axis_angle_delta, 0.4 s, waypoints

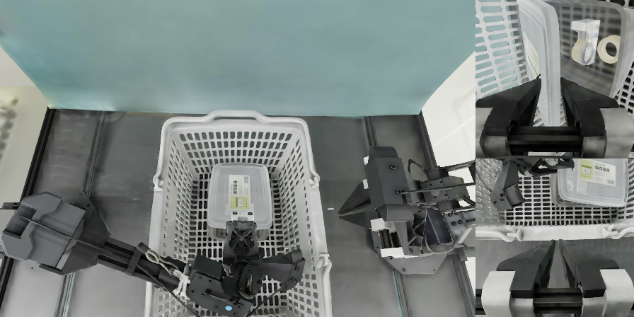R -26 -185 344, -1 56 -83, 100 1 0, 0. L -5 -9 158, 75 -1 -66, -66 4 -75, 18. Camera -142 8 840, 40 -2 -92, 0 -100 2

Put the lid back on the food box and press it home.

right position: 0.0 0.0 0.0; rotation: 0.80 0.59 0.14 0.1
left position: -0.4 0.2 -0.3; rotation: -0.15 0.99 -0.03 3.4; gripper: 1.9
